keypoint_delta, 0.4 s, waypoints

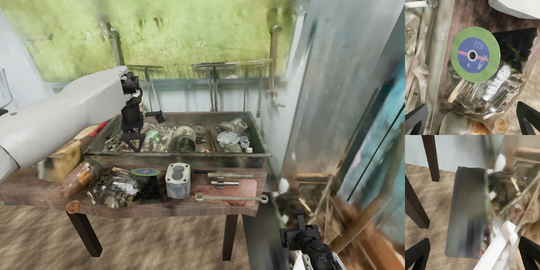R 366 734 457, 10 59 80, 99 -17 1, 89. L -224 400 570, 0 100 0, 25 0 -97, 89. Base. Camera 567, 1 54 84, 100 -1 0

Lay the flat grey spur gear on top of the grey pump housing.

R500500500500500500500500500 L500500500499500504501500495 B515486500
